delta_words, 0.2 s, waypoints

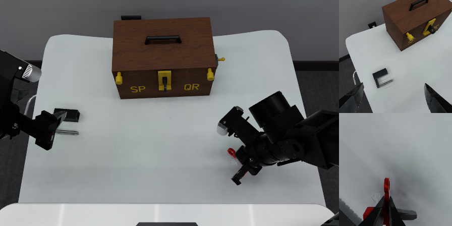R 163 642 188, -29 95 11, 69 12 71, 5. L -231 470 238, 34 71 62, 88 0 -48, 87. Camera 691, 0 90 43, 100 0 0

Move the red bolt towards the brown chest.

R left 39 up 20 away 15 tipaway 1 ccw 4 close 5 L right 0 open 1
